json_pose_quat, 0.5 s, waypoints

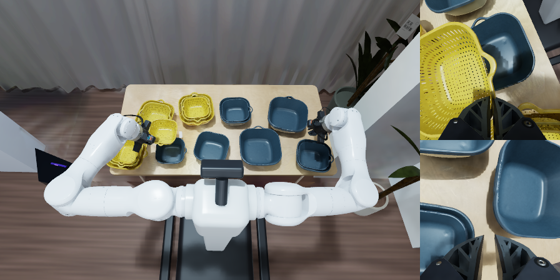R 435 -468 149, 29 19 -94, 96 -9 28, 12. L 360 320 161, 21 -27 -94, -89 35 -30, 3. Camera -193 31 1240, 46 0 -89, 1 -100 0
{"right": {"position": [0.435, -0.468, 0.149], "rotation": [0.030, 0.718, 0.673, 0.174], "gripper": 0.012}, "left": {"position": [0.360, 0.320, 0.161], "rotation": [0.013, -0.545, 0.820, -0.174], "gripper": 0.003}}

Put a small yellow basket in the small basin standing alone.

{"right": {"position": [0.435, -0.468, 0.148]}, "left": {"position": [0.317, 0.297, 0.154], "rotation": [0.016, -0.562, 0.809, -0.173], "gripper": 0.000}}
